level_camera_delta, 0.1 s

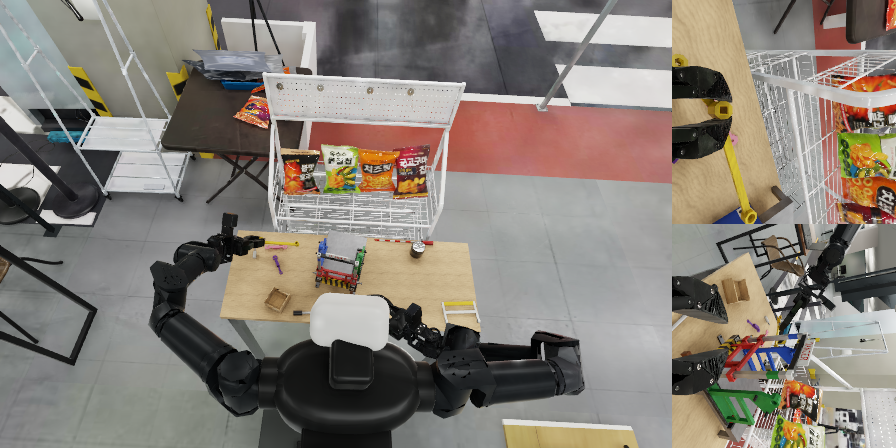R 129 1194 427, -71 30 63, 68 7 73, 31. L -264 1327 727, 49 68 55, 86 -27 -43, 20. Camera 1408, 2 85 52, 100 -3 0

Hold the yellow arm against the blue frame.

R477492512503496504501 L497489486497501493480
